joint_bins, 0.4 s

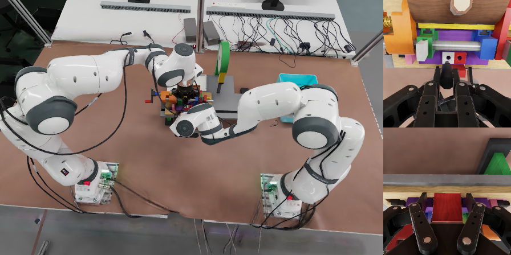R joints 39 24 30 -116 -70 131 -65, 350 26 157, 62 2 -78, -4 100 -1, 64. L joints -36 13 -16 -107 5 120 -57, 379 41 247, 1 0 -100, 5 -100 0, 18. Camera -163 -22 1113, 41 2 -91, 7 -100 1

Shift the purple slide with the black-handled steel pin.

128 128 128 128 128 128 128 187 128 129 128 129 128 128 128 1
